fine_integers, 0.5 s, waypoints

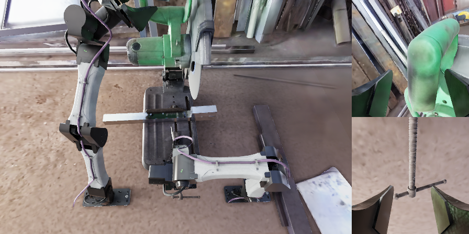R 27 -7 133, 26 1 -96, 4 -100 1, 59. L 468 94 600, 38 -81 44, -81 -52 -27, 80. Camera -121 23 910, 50 -2 -86, -3 -100 1
2719,-676,13295,-31122,-667,-4190,5906,46809,9400,60016,10402,-9094,20199,8043

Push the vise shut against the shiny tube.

2589,-868,13197,-31193,-767,-4095,5962,46850,9411,60127,10412,-9172,20220,8018
